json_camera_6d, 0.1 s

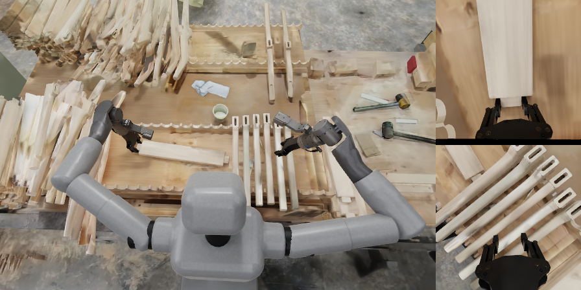R 256 14 1069, -37 20 91, 59 -70 40, 45. L -389 8 1266, 18 52 84, -16 85 -49, 40. Camera 1117, -1 -50 -87
{"right": {"position": [0.256, 0.014, 1.069], "rotation": [-0.719, -0.680, -0.143, 0.588, -0.705, 0.397], "gripper": 0.045}, "left": {"position": [-0.389, 0.008, 1.266], "rotation": [0.971, 0.045, -0.235, -0.159, 0.855, -0.494], "gripper": 0.040}}

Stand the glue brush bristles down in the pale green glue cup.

{"right": {"position": [0.266, 0.014, 1.071], "rotation": [-0.700, -0.702, -0.130, 0.616, -0.686, 0.387], "gripper": 0.044}, "left": {"position": [-0.373, -0.001, 1.268], "rotation": [0.974, 0.013, -0.224, -0.124, 0.862, -0.492], "gripper": 0.026}}
